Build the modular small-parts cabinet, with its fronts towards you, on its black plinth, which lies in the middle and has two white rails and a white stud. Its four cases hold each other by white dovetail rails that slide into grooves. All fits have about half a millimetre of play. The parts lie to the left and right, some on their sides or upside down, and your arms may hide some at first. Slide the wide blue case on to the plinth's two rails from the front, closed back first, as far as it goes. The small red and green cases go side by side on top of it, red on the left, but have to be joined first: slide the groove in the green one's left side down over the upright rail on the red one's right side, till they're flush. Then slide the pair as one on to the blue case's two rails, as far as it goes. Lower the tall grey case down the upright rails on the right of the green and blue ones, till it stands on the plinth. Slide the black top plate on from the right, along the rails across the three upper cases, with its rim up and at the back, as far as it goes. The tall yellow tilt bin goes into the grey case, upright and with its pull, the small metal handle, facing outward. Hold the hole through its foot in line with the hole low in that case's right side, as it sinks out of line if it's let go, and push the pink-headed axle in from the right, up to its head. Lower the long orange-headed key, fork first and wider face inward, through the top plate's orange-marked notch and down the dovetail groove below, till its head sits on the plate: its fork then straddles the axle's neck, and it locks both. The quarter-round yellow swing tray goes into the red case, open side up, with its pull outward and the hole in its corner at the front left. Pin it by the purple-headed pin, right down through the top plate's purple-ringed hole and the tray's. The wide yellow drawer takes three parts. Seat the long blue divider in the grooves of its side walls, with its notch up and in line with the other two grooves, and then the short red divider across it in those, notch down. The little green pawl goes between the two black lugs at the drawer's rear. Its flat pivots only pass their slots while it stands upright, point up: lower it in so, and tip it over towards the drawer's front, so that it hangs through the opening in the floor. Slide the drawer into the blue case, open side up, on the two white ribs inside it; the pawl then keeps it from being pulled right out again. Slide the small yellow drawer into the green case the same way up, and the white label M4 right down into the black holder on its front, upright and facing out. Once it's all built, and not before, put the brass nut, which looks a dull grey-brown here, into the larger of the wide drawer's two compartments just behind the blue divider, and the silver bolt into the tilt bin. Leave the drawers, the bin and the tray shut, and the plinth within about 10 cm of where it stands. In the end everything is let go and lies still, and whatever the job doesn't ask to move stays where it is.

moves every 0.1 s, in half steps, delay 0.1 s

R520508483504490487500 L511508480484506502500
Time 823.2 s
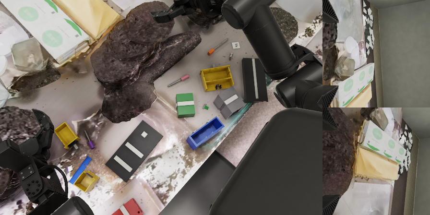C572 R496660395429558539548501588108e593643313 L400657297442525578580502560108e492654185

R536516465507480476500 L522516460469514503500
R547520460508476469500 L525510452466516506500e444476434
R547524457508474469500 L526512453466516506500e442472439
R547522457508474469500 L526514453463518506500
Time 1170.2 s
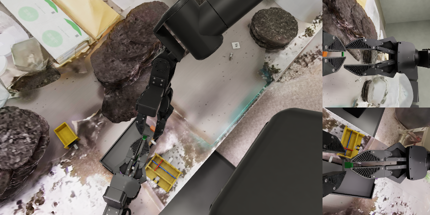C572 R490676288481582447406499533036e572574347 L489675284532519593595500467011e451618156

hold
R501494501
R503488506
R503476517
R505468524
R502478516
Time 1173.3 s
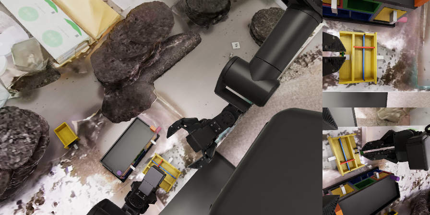C572 R513699275441575469446492584108e594597345 L494725256524591535580502440011e447623171

R545548471493520502500 L510520493e511516503
R541550470493526507500 L507506496
R543548472493520502500
R545546468490518502500
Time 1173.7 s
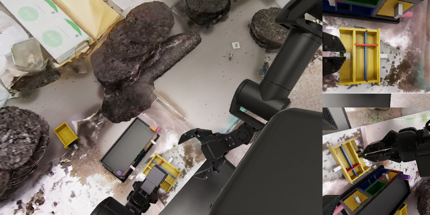C572 R520708270434572476460495592108e597608341 L495727255523591534580502440011e449625172

R535542475493522507500
R541546472493520504500
R525528480496510501500
R518522487496508501500
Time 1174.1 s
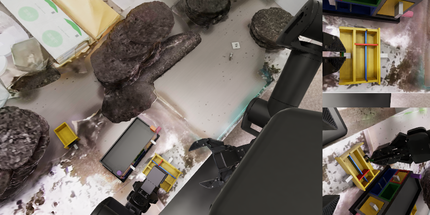C572 R526715266429568482472497596108e599617337 L495727255524591533580501440011e449626172

R513520490496510504500
R518524487497510503500
R514518488497508503500
R511514491497506503500
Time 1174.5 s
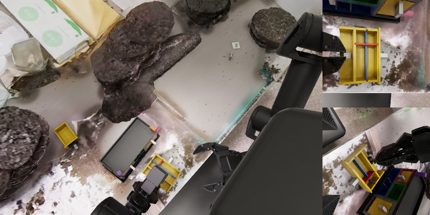C572 R528718264425565485479499598108e600621333 L495727255524591533580501440011e449626172

R510514493499506501500
R510514493499506501500
R508512491499506501500
R508512494499506501500
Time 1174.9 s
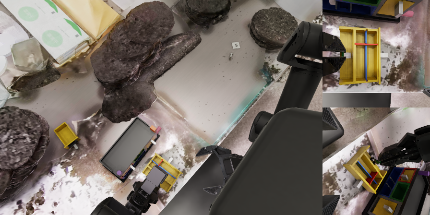C572 R530720263424564487483500599108e600625331 L495727255524591533580501440011e449626172

R503506494
hold
hold
hold
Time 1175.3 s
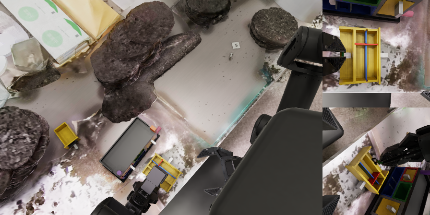C572 R530721262424563488485500599108e601626330 L495727255524591533580501440011e449626172

hold
L500500500500500497490
L501502499
L500502497501500499490
L500502497503500497490
L501504496
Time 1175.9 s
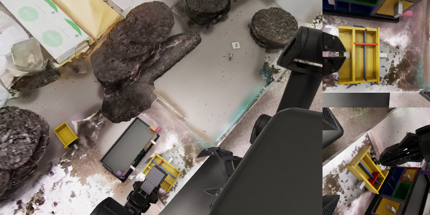C572 R530721262424563488485500599108e601626330 L495727255526590534580500440011e449625171

L500504494
hold
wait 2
L501500499497500500505
L501502499
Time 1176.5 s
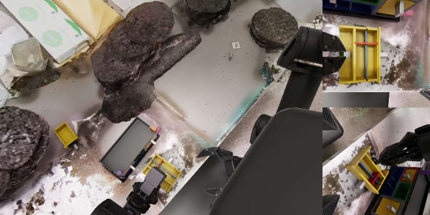C572 R530721262424563488485500599108e601626330 L495728254526591533580500440011e449625171

hold
hold
L500502503
hold
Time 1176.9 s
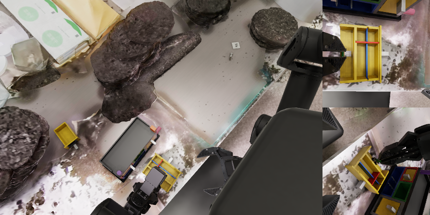C572 R530721262424563488485500599108e601626330 L495729255526591533580499440011e449625171

L500502500
L500504500
L500504500
L501504499
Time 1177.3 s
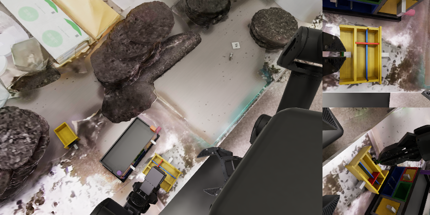C572 R530721262424563488485500599108e601626330 L495729255525591533580500440011e449626171

L503504500
L503504500
L503504500
L503504500
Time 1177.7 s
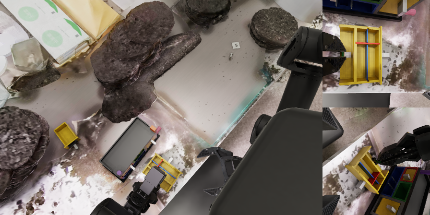C572 R530721262424563488485500599108e601626330 L495730255525591533580500440011e449626172

L503504500
L503504500
L503506500
L503506500
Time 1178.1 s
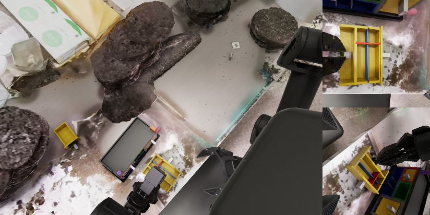C572 R530721262424563488485500599108e601626330 L495731255525591533580500440011e449626172

L503504500
hold
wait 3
L503500500496500504507
L504500501492500506500
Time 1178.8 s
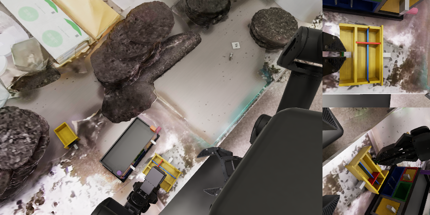C572 R530721262424563488485500599108e601626330 L495731255524591532580500440011e450627174

L506498503486500509500
L503498503482500513500
L504498504479500516500
L504498504479500516500
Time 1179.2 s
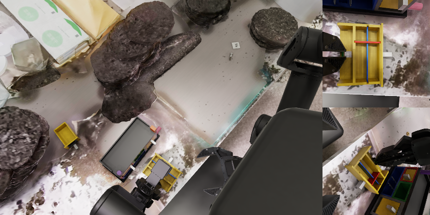C572 R530721262424563488485500599108e601626330 L496731255516597520580500440011e452632183

L503498506478500517500
L503498506473500519500
L503500506473500519500
L503500508475500520500
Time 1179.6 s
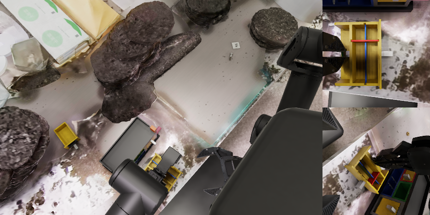C572 R530721262424563488485500599108e601626330 L498731255504600503580498440011e458638199

L487500507482500516500e496474596
L485498507490500510500e497484552
L486500506
L493500499
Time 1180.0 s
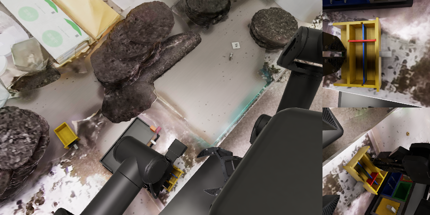C572 R530721262424563488485500599108e601626330 L497731256498600495580499440011e458635211

L494500500
L494500500
L496500499
L496500499
L494500500
L494500500
L496500499
L496500499
L494500500
L494500500
L496500499501500501514
L496500499501500501511
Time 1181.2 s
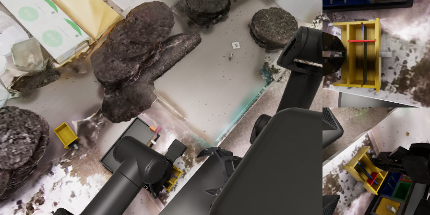C572 R530721262424563488485500599108e601626330 L497731256498600496580499440014e458635211

L496500499499500501508
hold
hold
hold
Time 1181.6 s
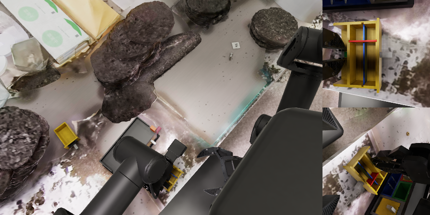C572 R530721262424563488485500599108e601626330 L497731256498600495580499440021e458635212

hold
L499488501
L499478501
L497460506501500501507
L499446504501500501507
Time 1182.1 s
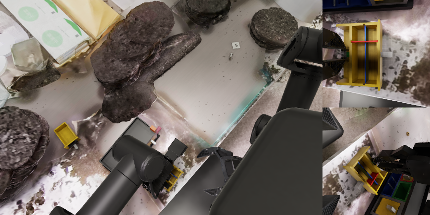C572 R530721262424563488485500599108e601626330 L497727256498600495580499440023e456633213

L496460504500500500527
L493478504500500500524e478470515
L496490501501500501517e483476509
L493496502501502501506
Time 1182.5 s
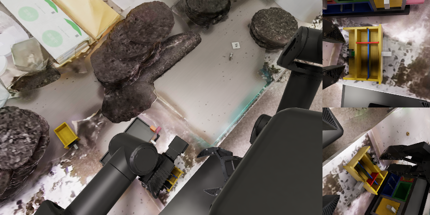C572 R530721262424563488485500599108e601626330 L497721257497600495580500440049e453629216

hold
hold
hold
hold
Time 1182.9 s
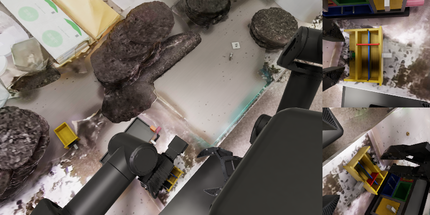C572 R530721262424563488485500599108e600625331 L497721257498600495580499440050e452628216

R489502511503484494492 L499498499504502501526
R478504523508470489492 L496496496506504503526
R465500542511468489485 L496498496506506500540e480474500
R465500536510466487489 L496498496506508500532e475466506
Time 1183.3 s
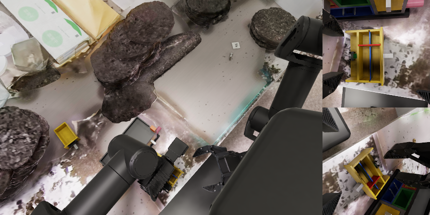C572 R528723265432569478468499595100e597620335 L497721256498600498578501438079e450626214

R467500537511466489485 L482492493511516505529
R465498536511466489489 L480490489517520505516
R467500532510466487485 L481488482523524505508
R464498532510466490489 L480486481524528507500e458446468
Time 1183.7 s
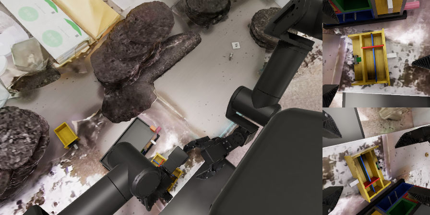C572 R523724271447578467445498583083e588611341 L492719255493599512569513429108e444620210

R465500533511466489485 L481484476523530508500e459440474
R467504537510466487489 L473484476523530511500
R465502536510466487485 L476486474523528508500
R465502539511466489489 L477488472523528508500
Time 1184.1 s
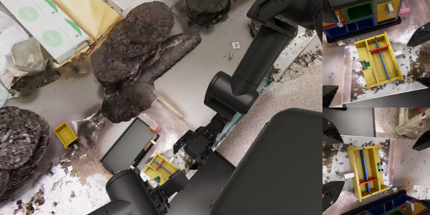C572 R518725276465585460425501567067e578605343 L487716252492594532551531420108e438610203

R474498524507480496493 L475488471521528512500
R485498516504496501500 L477488469521526512500
R500500503 L477488472521526512500
R501500501 L473488471520526514500
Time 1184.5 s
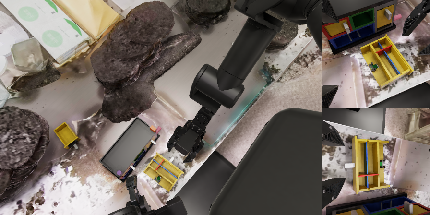C572 R514725279470586459420500560061e572602344 L482713248492586550531550419108e434602198

R501500501 L474488472521526515500
L474490472521526515500
L474492472521524515500
L470492474523524517500
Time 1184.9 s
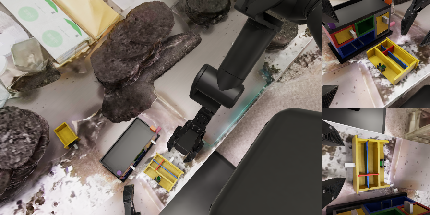C572 R514725279470586460420500560061e572602344 L477709245494574567510567426108e432597196

L483498480511514511500
L484500482509512511500e501502487
L486492492516514510500e500504486
L481498479513512510500
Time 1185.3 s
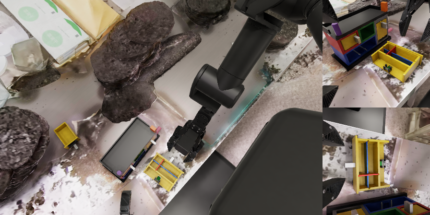C572 R514725279470586460420500560061e572602344 L474707242496566575496575434108e432597195

L490500487507508507500
L493500490504506507500
L491496494510508507500
L490498490510510507500
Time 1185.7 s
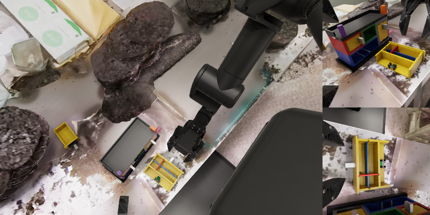C572 R514725279470586460420500560061e572602344 L472706241497560580488579440108e432598193

L487498487509510508500
L490498490509508508500e503500428
L490502487
L494504494
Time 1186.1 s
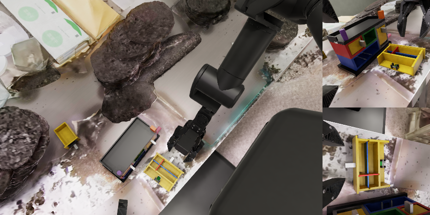C572 R514725279470586460420500560061e572602344 L470706239499556583481581445108e433599187

L499500501
hold
R500504500501500499477
R497508500500500500477
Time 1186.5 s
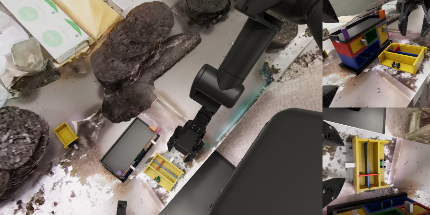C572 R515725279470587460420500560055e571602343 L470706239499556583481581445108e433599185

R490518493500498500473
R489526492500500500484
R487522487499500501491
R493514493
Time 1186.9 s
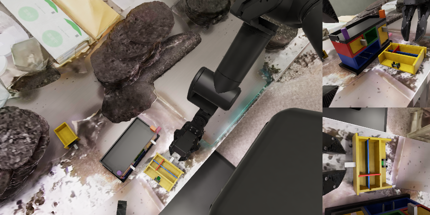C572 R513729278470587460420500560029e570604342 L470706239499556583481581445108e433599185

R493510493
R491510492
R491512489
R490512490
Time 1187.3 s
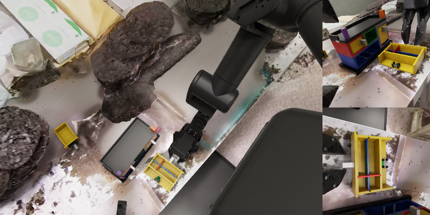C572 R513731277470587460420500560029e568607341 L470706239499556583481581445108e433599185

R491514492
R493510493
R496506493500500500471
R496500496500500500471
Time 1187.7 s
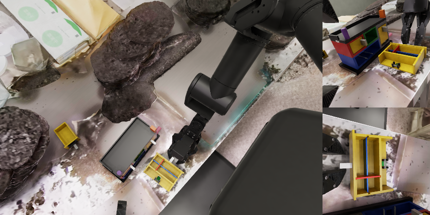C572 R512733276470587460420500560019e567609340 L470706239499556583481581445108e433599185

R496500499500500500481
R496500499500500500491
R496500499500500500491
R496500499500500500491
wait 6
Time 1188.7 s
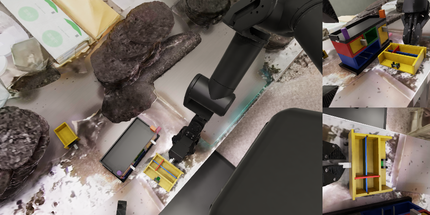C572 R511733276470587460420500560010e567609340 L470706239499556583481581445108e433599185

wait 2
R504486493501512499491
R505472486503524494491
R507472473501530493491
R501478470503534494491
R507486467503536494491
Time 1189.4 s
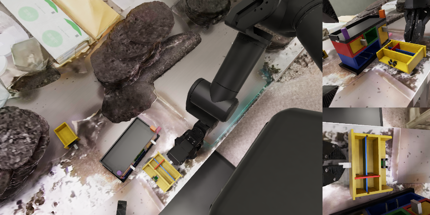C572 R513730274467590470435501576010e568610340 L470706239499556583481581445108e433599185

R505488466501536496491
R502490466501536496491
R502490466501536496491
R499490463500536497491
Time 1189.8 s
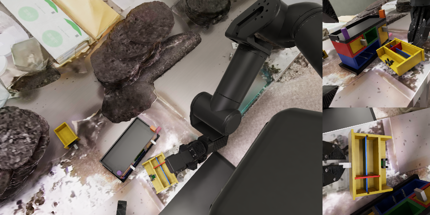C572 R514728269464592483459501591010e570617337 L470706239499556583481581445108e433599185

R497490463499538499491
R495492465500538500491
R495492465500536500491
R494494466500536500491
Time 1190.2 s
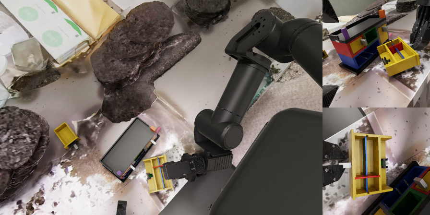C572 R513727264462592495485499599010e571625331 L470706239499556583481581445108e433599185

R490496470500538503491
R488498469500538503491
R491498469500538503491
R485498469500538506491
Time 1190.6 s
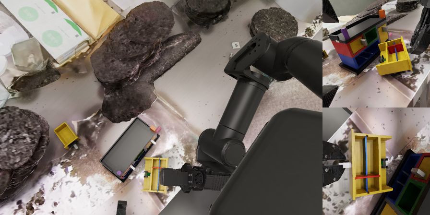C572 R510726259461592507514498599010e572635323 L470706239499556583481581445108e433599185

R485500472500538506491
R483500472500538508491
R480500475500538508491
R481502476500538508491
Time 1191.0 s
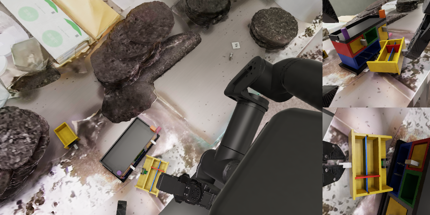C572 R506726255459589520541498591010e573643312 L470706239499556583481581445108e433599185

R478500479500534508491
R488500483500522506491
R489502495500512503491
R487506504501508501491
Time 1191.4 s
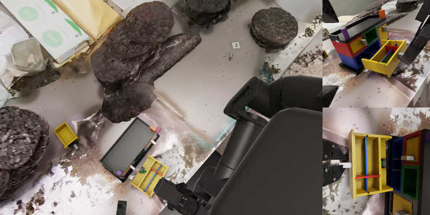C572 R503727252460587527556500583010e573648302 L470706239499556583481581445108e433599185

R483504506500508503491e511508483
R485504504500506503491e514510483
R489506503499506501491
R487504504500506503491
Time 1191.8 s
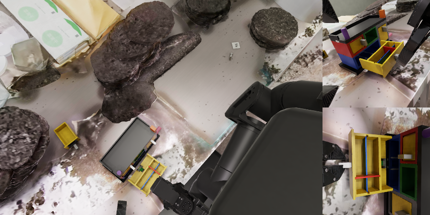C572 R501728253460587529559500581010e574650300 L470706239499556583481581445108e433599185

R489500503
R496498501
Re507504493
Re508504491
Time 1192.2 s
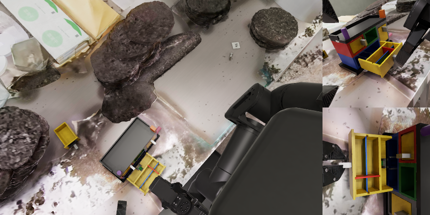C572 R499728253460586530560501580010e574650298 L470706239499556583481581445108e433599185

hold
hold
hold
hold
hold
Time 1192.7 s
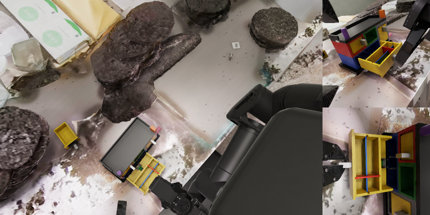C572 R499728253460586530561501580010e575650298 L470706239499556583481581445108e433599185

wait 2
R497500500
R494500503500502500491
R492500506
R490500507
R493500504
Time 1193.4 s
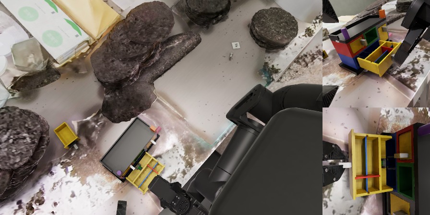C572 R499728254460587530561501579010e575650298 L470706239499556583481581445108e433599185

R494500503e506504494
R494500503e510504493
hold
R499502504
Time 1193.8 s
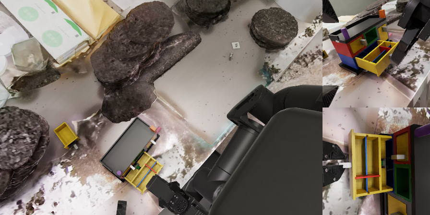C572 R497728254460586530561501579010e575651297 L470706239499556583481581445108e433599185

R499502504
R497502506
R497502506
R496502507e511504491
R496500507e513504490
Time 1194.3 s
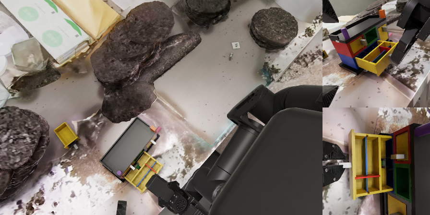C572 R497728255460587530560501580010e576651297 L470706239499556583481581445108e433599185

R496500507
R493500510
R487500513
R485500516
